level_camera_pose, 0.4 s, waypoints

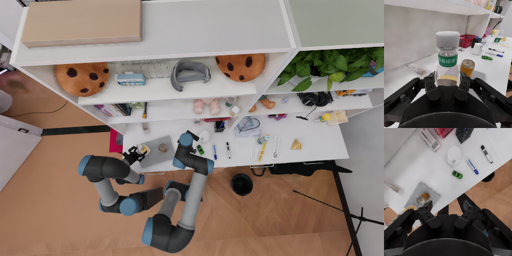R -35 1223 205, -2 100 0, 82 1 -57, 85. L -397 1401 224, 59 41 69, 76 0 -65, 58. Camera 1553, 0 96 28, 100 0 0
R491806301498600500582501443085 L401850306559541569576500435058

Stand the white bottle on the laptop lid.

L402857304564541565571500430019
